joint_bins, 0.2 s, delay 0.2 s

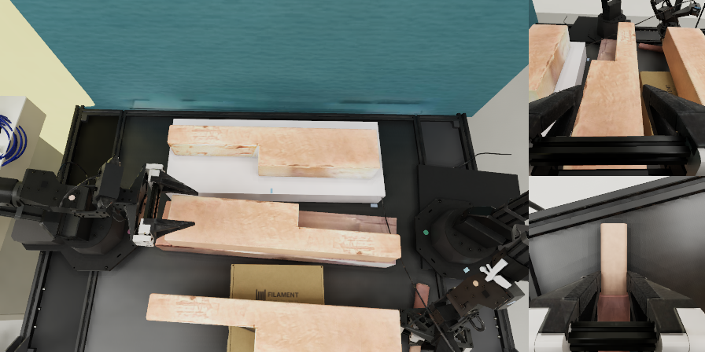R joints 62 -8 62 43 13 -58, -251 -323 16, -45 12 -89, 26 97 0, 23. L joints -1 -53 71 -2 -10 0, -2 177 258, -2 -99 -15, -100 1 5, 56. Camera -182 29 915, 35 1 -94, 2 -100 0

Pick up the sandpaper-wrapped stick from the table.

127 124 127 115 132 141 0 128 128 128 128 128 128 255
